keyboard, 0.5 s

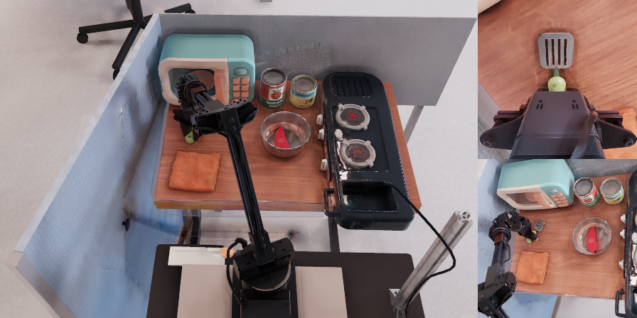R -112 871 748, 0 100 -1, 87 -1 -49, 21. Camera 889, 0 79 61, 100 0 0

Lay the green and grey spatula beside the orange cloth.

> d1 r19 s1 x14
